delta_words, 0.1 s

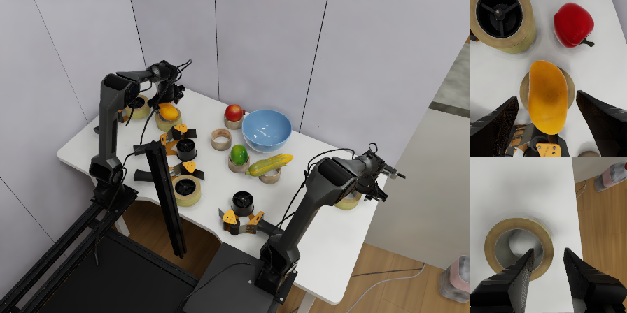R 444 1074 711, 14 98 16, 75 -1 -66, 46. L -279 1044 1120, -17 96 21, 77 0 64, 88. Camera 1144, 0 77 63, 100 -1 0

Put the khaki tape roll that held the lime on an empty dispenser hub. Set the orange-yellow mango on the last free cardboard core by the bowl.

R left 1 down 16 cw 1 tipleft 1 close 1 L down 16 near 1 tipaway 0 open 1
